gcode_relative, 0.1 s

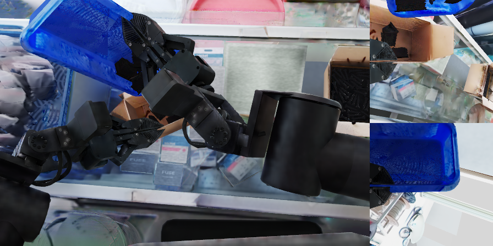R 442 166 257, 77 63 -13, 63 -71 31, 2. L 306 161 64, 29 -65 -70, -92 -40 0, 2. Camera 152 -4 860, 21 13 -97, 3 -99 -13

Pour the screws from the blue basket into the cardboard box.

T1 G91 G1 X1.6 Y-4.8 Z-3.0 A2.9 B0.9 C-1.0 S0.0
T2 G91 G1 X0.0 Y0.0 Z0.0 A0.0 B0.0 C0.0 S0.0
